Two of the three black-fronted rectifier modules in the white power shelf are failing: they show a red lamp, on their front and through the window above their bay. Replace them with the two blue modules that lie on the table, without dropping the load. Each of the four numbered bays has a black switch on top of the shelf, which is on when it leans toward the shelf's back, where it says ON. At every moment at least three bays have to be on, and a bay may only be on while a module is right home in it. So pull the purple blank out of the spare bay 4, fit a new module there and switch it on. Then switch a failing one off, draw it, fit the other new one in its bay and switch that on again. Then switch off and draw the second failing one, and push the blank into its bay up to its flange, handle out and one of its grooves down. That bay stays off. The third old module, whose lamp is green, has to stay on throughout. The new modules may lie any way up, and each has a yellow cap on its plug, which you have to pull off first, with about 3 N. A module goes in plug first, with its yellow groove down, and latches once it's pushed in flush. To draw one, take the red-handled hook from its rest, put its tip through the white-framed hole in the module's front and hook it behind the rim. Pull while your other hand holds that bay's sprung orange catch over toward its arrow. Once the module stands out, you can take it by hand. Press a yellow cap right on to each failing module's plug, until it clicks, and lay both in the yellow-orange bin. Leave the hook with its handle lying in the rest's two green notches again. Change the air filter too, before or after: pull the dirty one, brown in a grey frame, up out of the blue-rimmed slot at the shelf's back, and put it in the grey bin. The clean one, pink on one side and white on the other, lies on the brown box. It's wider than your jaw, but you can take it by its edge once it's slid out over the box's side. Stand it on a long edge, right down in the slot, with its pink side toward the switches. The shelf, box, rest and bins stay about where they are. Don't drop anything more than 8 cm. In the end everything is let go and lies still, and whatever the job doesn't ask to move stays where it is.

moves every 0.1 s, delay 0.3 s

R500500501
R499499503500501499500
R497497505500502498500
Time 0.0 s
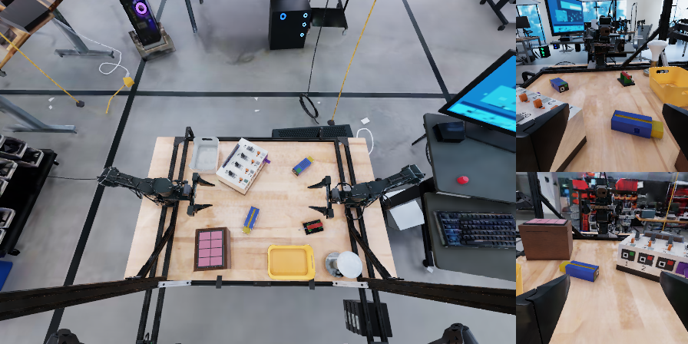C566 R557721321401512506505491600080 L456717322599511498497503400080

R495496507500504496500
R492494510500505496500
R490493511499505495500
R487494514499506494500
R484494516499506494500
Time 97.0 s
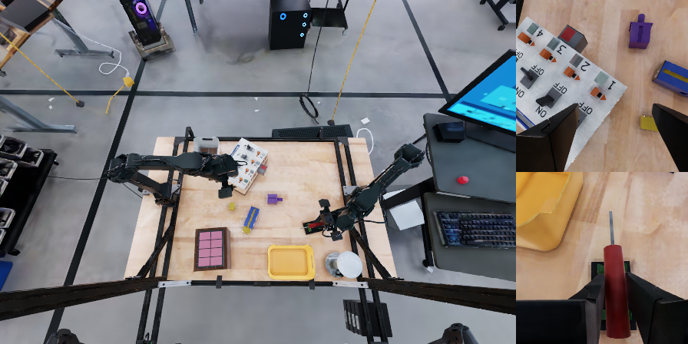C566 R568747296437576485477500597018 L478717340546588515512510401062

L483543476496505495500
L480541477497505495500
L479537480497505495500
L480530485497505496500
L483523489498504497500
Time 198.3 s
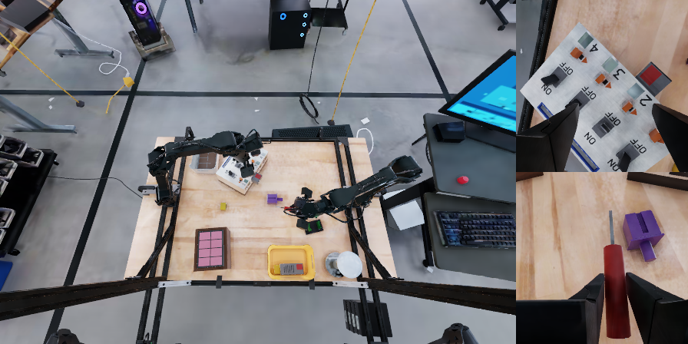C566 R543743310436577510516500599018 L492719364524594524526518405062

R536510483500484499490
R521506491500490500490
R509503497500496500490
R502501499
hold
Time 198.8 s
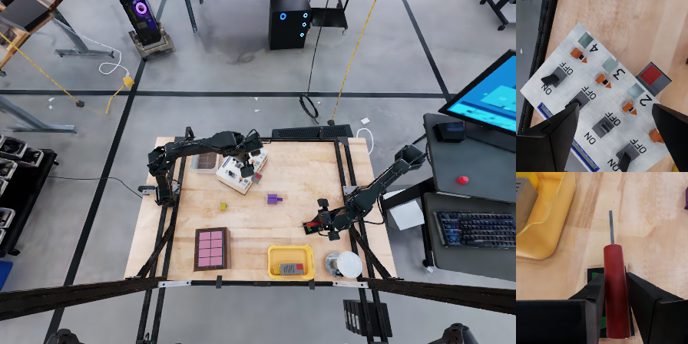C566 R567746296437577486480501598018 L492719364524594524526518405062

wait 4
L500500499
L498500495500501499500
L496501488500502497500
L493504482499503496500
L491505478499503496500
L489506475499504495500
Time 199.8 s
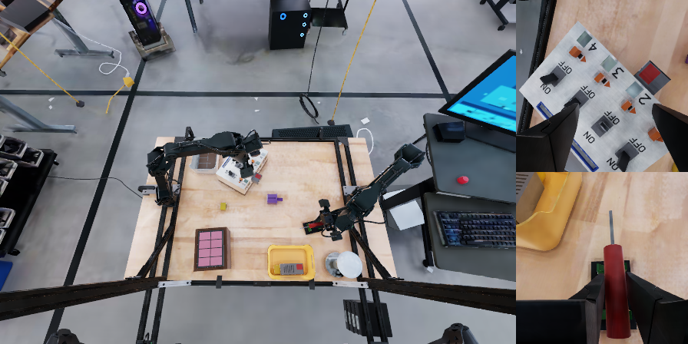C566 R568747296438577485477500597018 L492719363524594524526518405062

L485509471499505495500
L482512469499505494500
L479514467498506493500
L476517468498506493500
L473519469498506493500
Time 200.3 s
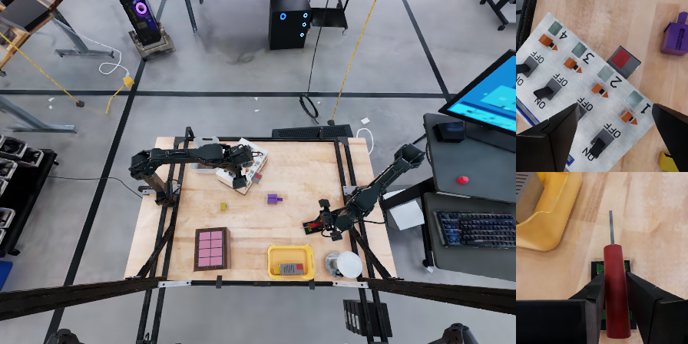C566 R568747296438577485477500597018 L486722351534592521520515403062

L471522470498506493500
L470525472497507493500
L470526474497507494500
L470527478497506494500
L472527481497506494500
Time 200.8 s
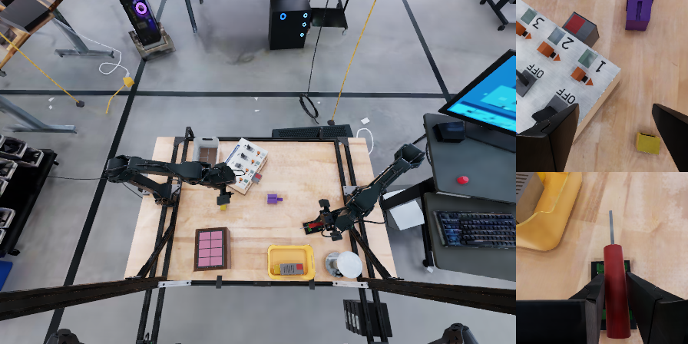C566 R568747296438577485477500597018 L473731335547587514511510401062

L474527483497506495500
L477525485497505496500
L480522488497504496500
L484518492498503497500
L488513494498503498500
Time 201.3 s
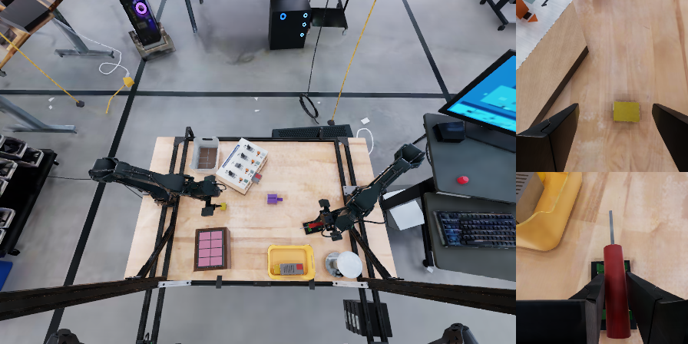C566 R568747296438577485477500597018 L459744325556583504501504400062

L494507497
L498503499
hold
hold
hold
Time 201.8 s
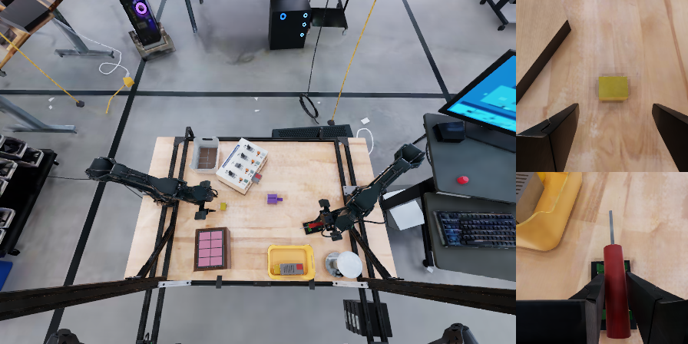C566 R568747296438577485477500597018 L453751322559581498496501400062

hold
R500502499 L504505500
R500506500 L507509500
R500508500 L510511499
R500507500 L510512499
R500507500 L509512499
R500507500 L509511500
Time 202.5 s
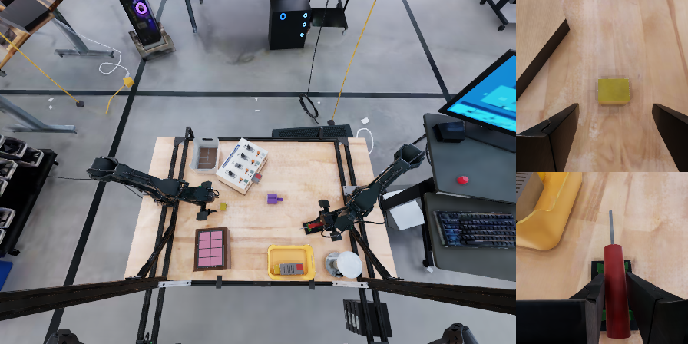C566 R568748296438577485477501597018 L454753322559580499497500400062

R501508500 L510511500
R501507500 L509509499
R500507501 L506507499
R500508500 L505506499
R500507501 L503504499500500500460
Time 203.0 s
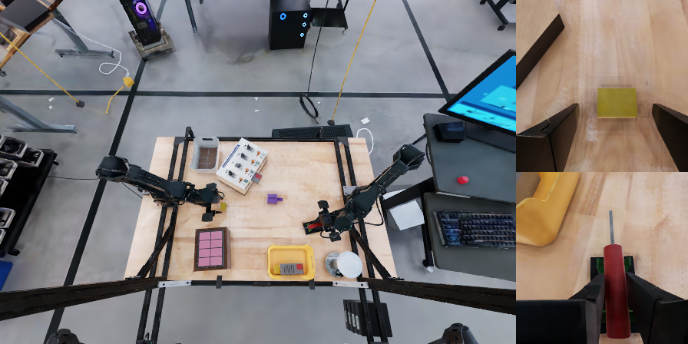C566 R568752295438577485477501597018 L459759322559580499497500400062

R500504500 L502501500500500499460
R500501501501501500523 L500494501500499500470
R500500500500501500523 L500489500500500500487
R500500500500500500517 L501485500500500500487
L501484499500500499487
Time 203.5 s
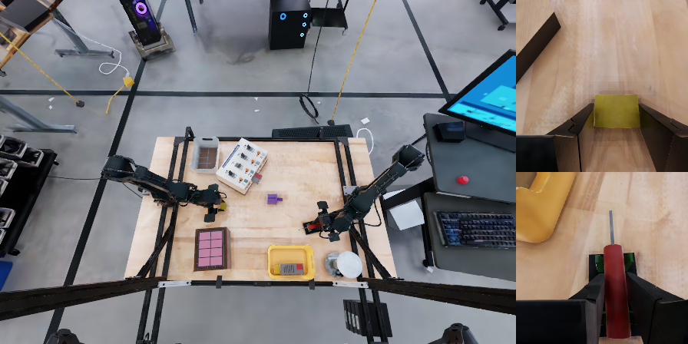C566 R568754296438577485477500597020 L461761322560580499497500400035

L501485499
L501490500
R500477500500500500528 L501480500
R500454501500500500528 L500468500
R501465501500500500518 L501476499
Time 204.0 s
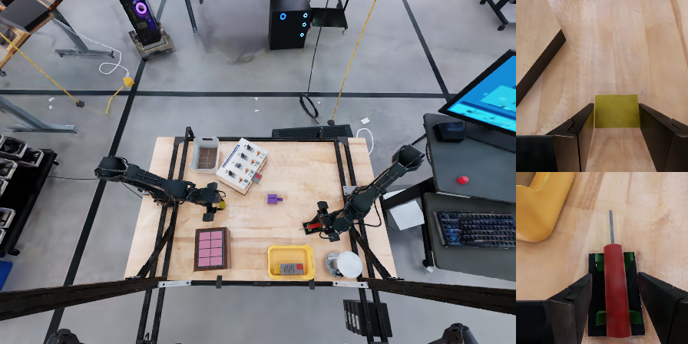C566 R568754296438577486478500597039 L460755321560580499497501400035

R501489501 L501492499
hold
hold
hold
R499500500
